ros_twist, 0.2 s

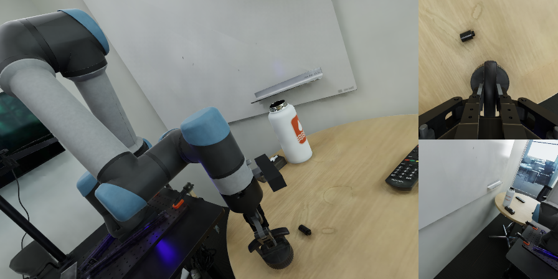R 492 143 91, -1 0 -100, 75 -66 -1, 16. Camera 771 -50 455, -79 54 -31, 61 63 -48

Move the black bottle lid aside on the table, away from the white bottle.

twist: {linear: {x: 0.002, y: 0.000, z: -0.037}, angular: {x: 0.00, y: 0.00, z: 0.00}}
gripper: {position: 0.000}
